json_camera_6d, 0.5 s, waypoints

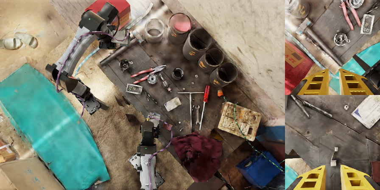R 51 139 1268, 17 -49 86, 96 27 -4, 17. L -130 -235 1099, 25 16 95, -9 99 -14, 11. Camera 1301, 0 -13 -99
{"right": {"position": [0.051, 0.139, 1.268], "rotation": [0.210, -0.831, -0.515, 0.963, 0.266, -0.037], "gripper": 0.017}, "left": {"position": [-0.130, -0.235, 1.099], "rotation": [0.963, 0.053, -0.263, -0.092, 0.986, -0.141], "gripper": 0.011}}

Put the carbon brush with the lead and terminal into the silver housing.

{"right": {"position": [0.054, 0.132, 1.281], "rotation": [0.216, -0.825, -0.523, 0.961, 0.275, -0.036], "gripper": 0.016}, "left": {"position": [-0.130, -0.234, 1.099], "rotation": [0.963, 0.053, -0.263, -0.092, 0.986, -0.141], "gripper": 0.010}}
